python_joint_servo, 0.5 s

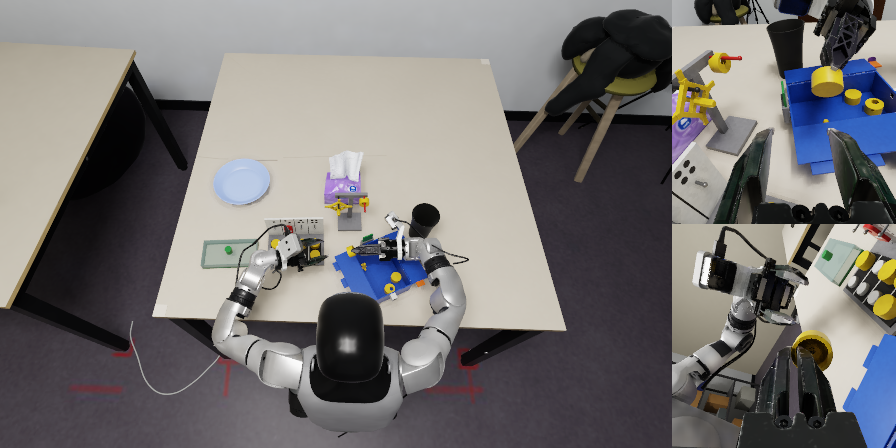R joints -71 -42 52 41 90 54 64, 315 -18 152, -2 99 -12, 46 -9 -88, 3. L joints -36 58 -21 1 -46 9 -51, 322 71 143, 35 -91 -22, -94 -33 -12, 39. Camera -117 40 1077, 48 0 -87, 2 -100 1
right.servo_j([-1.235, -0.736, 0.900, 0.713, 1.575, 0.951, 1.115])
right.gripper.move(0.003)
left.servo_j([-0.636, 1.018, -0.371, 0.010, -0.803, 0.160, -0.882])
left.gripper.move(0.039)

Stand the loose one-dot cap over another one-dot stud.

right.servo_j([-1.117, -0.601, 0.746, 0.760, 1.787, 0.983, 1.033])
right.gripper.move(0.000)
left.servo_j([-0.602, 0.815, -0.319, 0.167, -0.813, -0.196, -1.062])
